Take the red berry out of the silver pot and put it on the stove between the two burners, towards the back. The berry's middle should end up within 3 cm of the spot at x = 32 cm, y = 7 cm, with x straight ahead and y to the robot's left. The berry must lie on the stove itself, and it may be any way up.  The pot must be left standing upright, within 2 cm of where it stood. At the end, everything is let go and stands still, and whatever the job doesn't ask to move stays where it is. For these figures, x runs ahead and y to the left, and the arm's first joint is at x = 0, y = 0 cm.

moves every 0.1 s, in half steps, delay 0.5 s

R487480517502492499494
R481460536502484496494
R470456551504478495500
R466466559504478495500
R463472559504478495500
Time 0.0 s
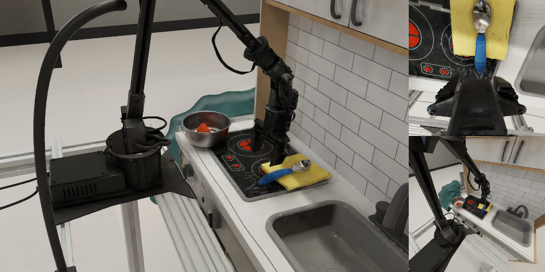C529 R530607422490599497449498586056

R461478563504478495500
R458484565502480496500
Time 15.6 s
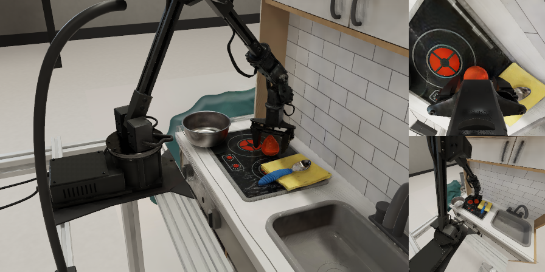C529 R536617448499600499409499542055

R481470494
R494488499
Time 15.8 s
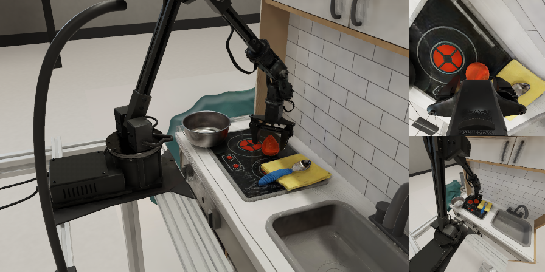C529 R536613447498600499409498542055

hold
hold
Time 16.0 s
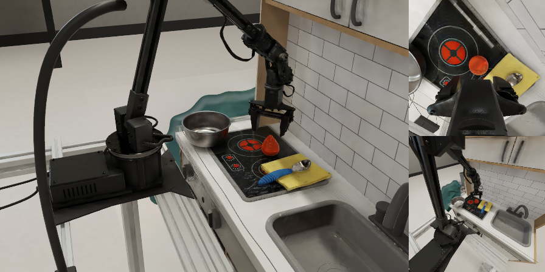C529 R535604447499600500409499542055

hold
hold
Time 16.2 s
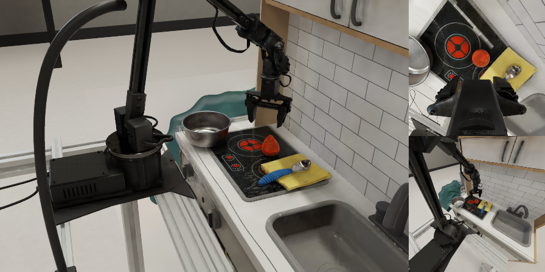C529 R533599445500600500409500542055

hold
hold
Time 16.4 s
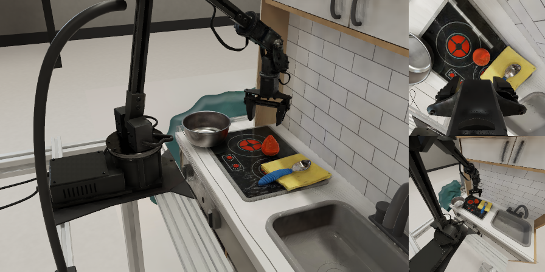C529 R532599445500600500409500542055

hold
hold
hold
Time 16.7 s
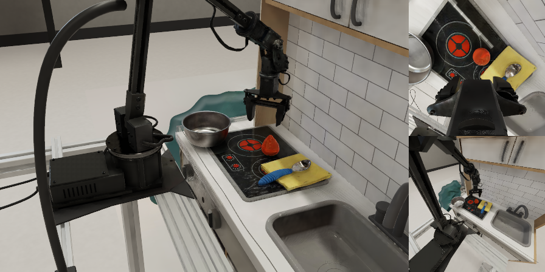C529 R532599445500600500409500543055

hold
hold
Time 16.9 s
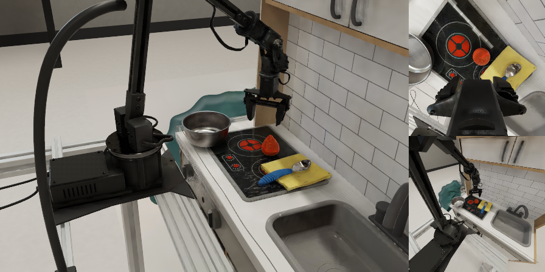C529 R532599445500600500410500543055

hold
hold
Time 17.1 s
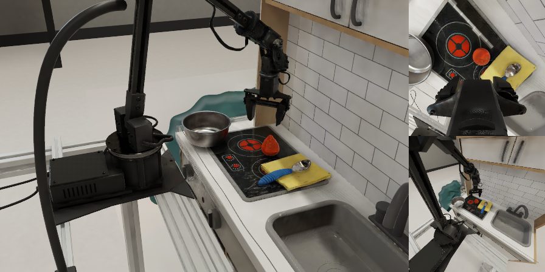C529 R532599445500600500410500543055

hold
hold
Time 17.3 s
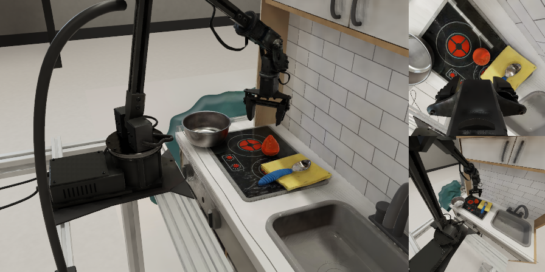C529 R532599445500600500410500543055

hold
hold
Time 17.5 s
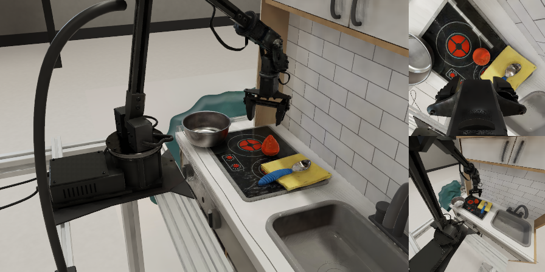C529 R532599445500600500410500543055

hold
hold
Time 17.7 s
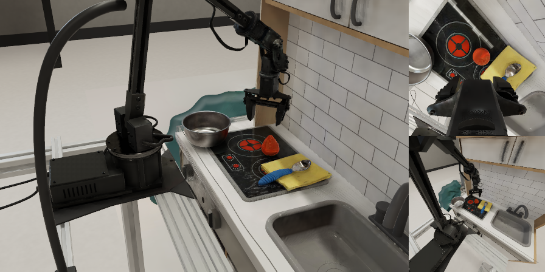C529 R532599445500600500410500543055

done
